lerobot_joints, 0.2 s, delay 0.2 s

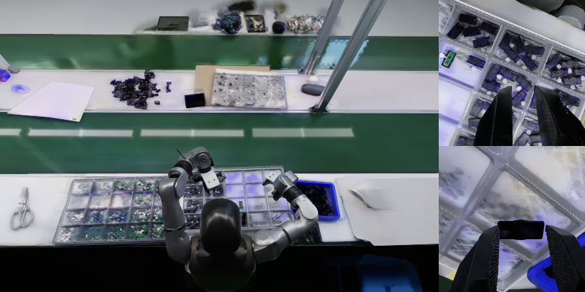R joints -68 -74 57 -2 24 83 66, 251 -261 70, -4 4 -100, 62 -79 -5, 31. L joints -137 33 -149 24 -88 -52 -92, 224 39 197, -46 -20 -86, -40 91 1, 15. Camera -132 20 1086, 54 -2 -84, -1 -100 1
{"right_j1.pos": -68.0, "right_j2.pos": -73.8, "right_j3.pos": 56.9, "right_j4.pos": -2.1, "right_j5.pos": 24.1, "right_j6.pos": 83.1, "right_j7.pos": 66.2, "right_grip.pos": 38, "left_j1.pos": -137.4, "left_j2.pos": 33.4, "left_j3.pos": -148.9, "left_j4.pos": 24.4, "left_j5.pos": -88.3, "left_j6.pos": -51.7, "left_j7.pos": -91.6, "left_grip.pos": 18}

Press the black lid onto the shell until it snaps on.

{"right_j1.pos": -82.5, "right_j2.pos": -54.6, "right_j3.pos": 70.9, "right_j4.pos": -26.1, "right_j5.pos": 28.2, "right_j6.pos": 83.9, "right_j7.pos": 57.4, "right_grip.pos": 0, "left_j1.pos": -137.4, "left_j2.pos": 33.4, "left_j3.pos": -148.9, "left_j4.pos": 24.4, "left_j5.pos": -88.3, "left_j6.pos": -51.7, "left_j7.pos": -91.6, "left_grip.pos": 17}
